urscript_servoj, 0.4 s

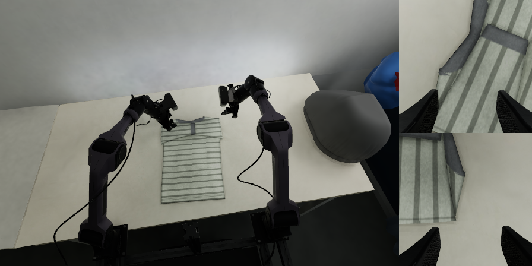R joints -7 140 -119 33 66 -104, 532 -193 96, 20 47 -86, 97 0 23, 57. L joints -20 136 -113 -27 54 63, 493 61 73, 19 -46 -87, -93 -37 -1, 57. Camera -121 -36 968, 51 -3 -86, -8 -100 -2
servoj([-0.1269, 2.4364, -2.0793, 0.5680, 1.1475, -1.8099]) # right
rq_move(108) # right
servoj([-0.3561, 2.3739, -1.9777, -0.4637, 0.9380, 1.1078]) # left
rq_move(109) # left

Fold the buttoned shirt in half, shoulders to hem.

servoj([0.0188, 2.5488, -2.1904, 0.5544, 1.1376, -1.6991]) # right
servoj([-0.2702, 2.5424, -2.1935, -0.6474, 1.0795, 1.5730]) # left
rq_move(107) # left
